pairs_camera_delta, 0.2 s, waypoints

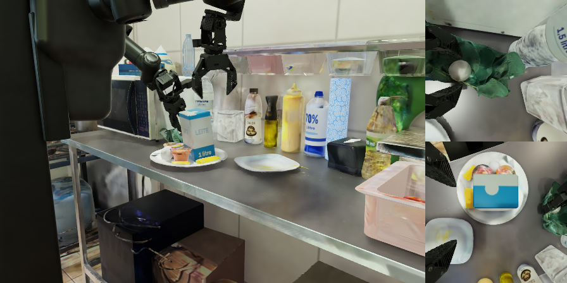R 9 -134 1085, 3 91 40, 90 -20 39, 95. L -125 -40 1398, 25 81 53, 72 21 -66, 51. Camera 327, 0 -98 -22

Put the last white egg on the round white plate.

R: position x=+32 y=-8 z=-18 rotation rx=+0.6 ry=+0.4 rz=+0.0 | L: position x=-3 y=+4 z=+1 rotation rx=+0.1 ry=-0.2 rz=+0.5 grip=-19
